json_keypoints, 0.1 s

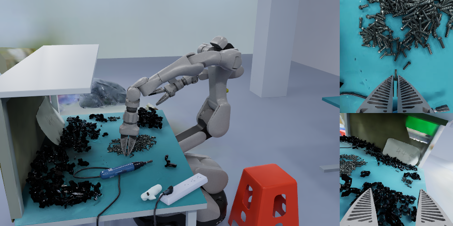R 352 -256 154, 91 1 -41, 14 -95 28, 119. L 673 262 39, 16 0 -99, -95 27 -15, 8. Camera 987 1732 810, -34 -88 -34, -93 36 0
{"right": {"points": [242.5, -257.8, 203.3, 342.5, -190.2, 135.1, 361.5, -322.4, 173.5]}, "left": {"points": [654.2, 262.1, 157.3, 659.5, 266.1, 36.7, 686.6, 258.5, 41.0]}}

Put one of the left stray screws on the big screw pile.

{"left": {"points": [654.2, 263.6, 159.4, 661.0, 267.5, 39.0, 685.1, 260.9, 42.8]}}
